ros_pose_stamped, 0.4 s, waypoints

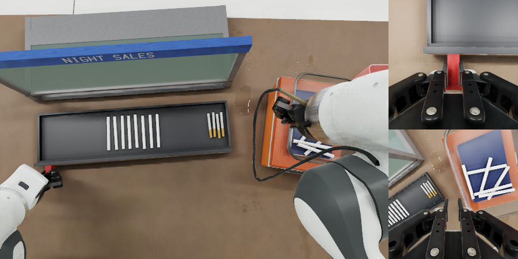R 556 -196 270, 13 3 -99, -47 -88 -9, 19. L 449 401 44, 34 3 -94, 9 -100 0, 18. Camera 446 18 877, 15 -2 -99, 0 -100 2
right_pose: {position: {x: 0.5562, y: -0.1963, z: 0.2698}, orientation: {x: -0.968, y: 0.243, z: -0.060, w: 0.030}}
right_gripper: {position: 0.0187}
left_pose: {position: {x: 0.4489, y: 0.4010, z: 0.0443}, orientation: {x: -0.984, y: -0.043, z: -0.173, w: 0.006}}
left_gripper: {position: 0.0175}

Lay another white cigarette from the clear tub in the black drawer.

right_pose: {position: {x: 0.5445, y: -0.2748, z: 0.2597}, orientation: {x: -0.947, y: 0.310, z: -0.076, w: 0.039}}
right_gripper: {position: 0.0189}
left_pose: {position: {x: 0.4488, y: 0.4010, z: 0.0441}, orientation: {x: -0.984, y: -0.043, z: -0.173, w: 0.006}}
left_gripper: {position: 0.0000}
